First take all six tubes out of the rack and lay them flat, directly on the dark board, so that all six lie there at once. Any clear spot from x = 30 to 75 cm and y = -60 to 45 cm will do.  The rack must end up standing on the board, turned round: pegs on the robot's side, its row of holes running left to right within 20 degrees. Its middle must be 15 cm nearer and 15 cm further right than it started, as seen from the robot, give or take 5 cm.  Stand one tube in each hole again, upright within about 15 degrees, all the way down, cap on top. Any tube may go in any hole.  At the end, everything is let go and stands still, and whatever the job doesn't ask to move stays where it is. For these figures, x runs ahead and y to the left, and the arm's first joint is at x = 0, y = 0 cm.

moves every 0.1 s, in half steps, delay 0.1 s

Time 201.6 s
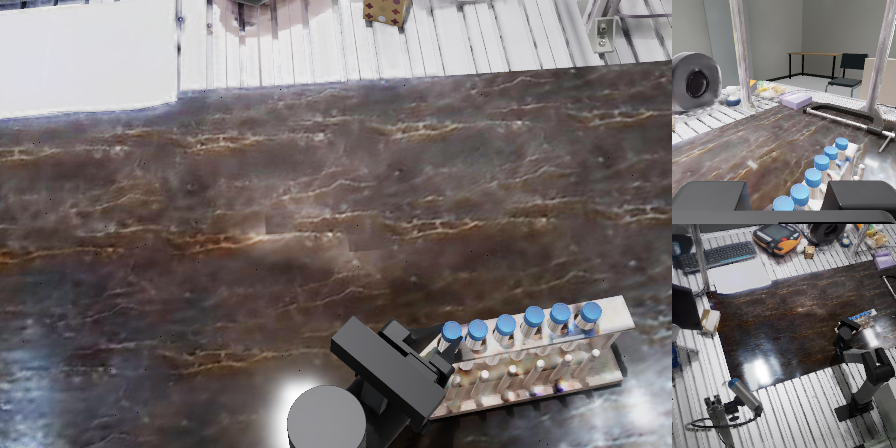C560 R527675322566503575575502434015

R496510499
R496506501
R496502501
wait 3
R498500501500500500518
R498500501500500500518
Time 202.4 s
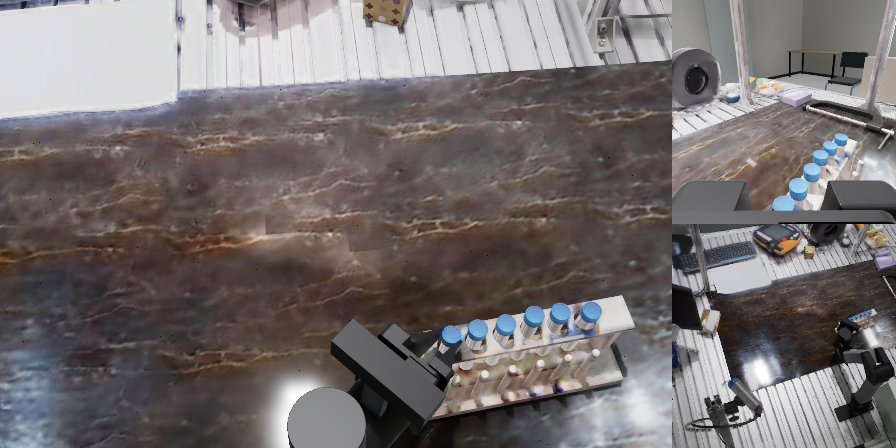C560 R527676322566504575575501434015

R498500501500500500517
hold
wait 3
R492488492
R483476484
R477464475
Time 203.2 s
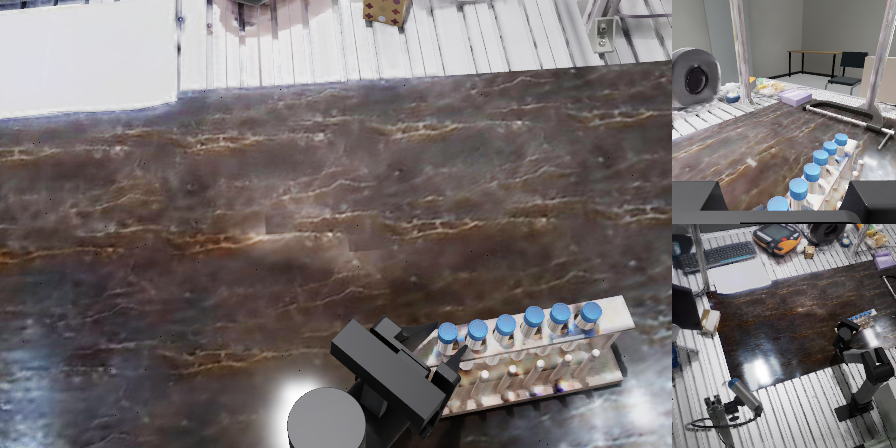C560 R527677321566505575575500434033

R475448469506500500500
R476440465511502501500
R480450464506504500500
R482462465504504501500
R486468471504506501500
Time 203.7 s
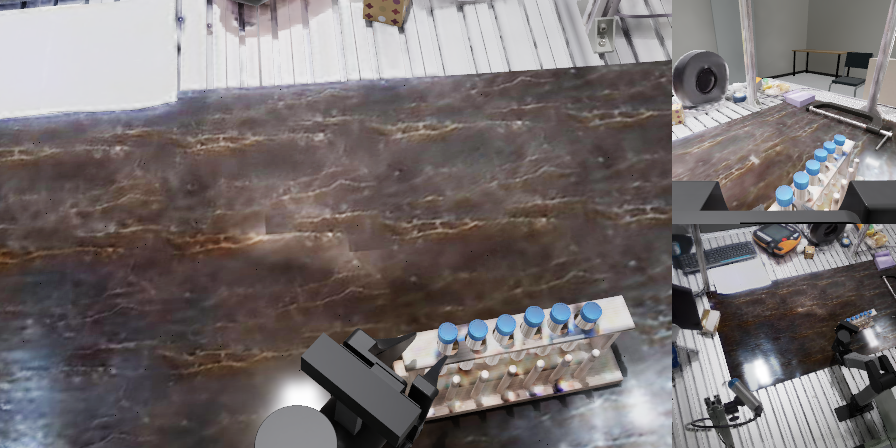C560 R522672317564505576576500436033

R488472472504506501500
R491476473504506501500
R493478475504504501500
R496478476
R494478477
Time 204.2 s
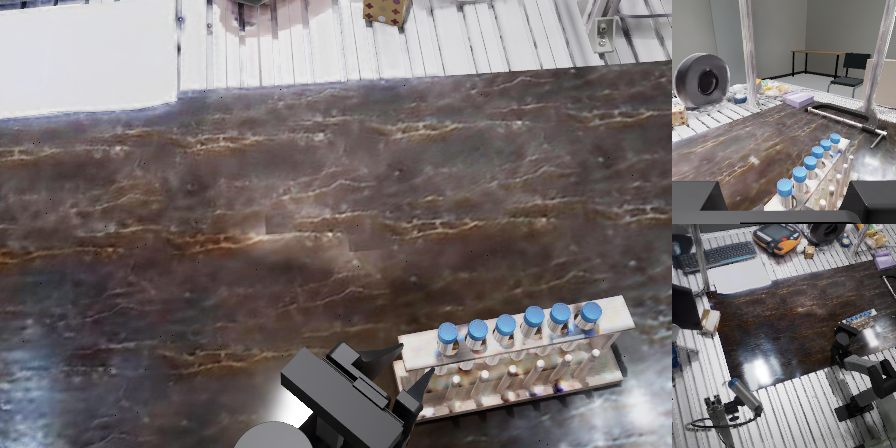C560 R518669313565505576576500435033

R494478479
R498480484
R501482487
R501484489
R501484489
